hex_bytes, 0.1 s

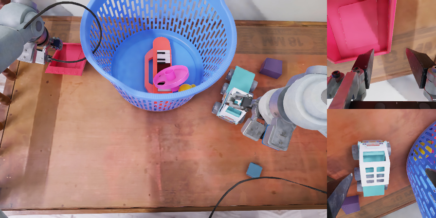R 258 648 249, -7 94 32, -93 -18 32, 96. L -374 782 538, -11 91 39, -98 -17 11, 43. Camera 865, 5 93 36, 100 -5 0

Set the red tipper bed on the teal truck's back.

8008008008008008000D97FD7F887E8097FB7FA951
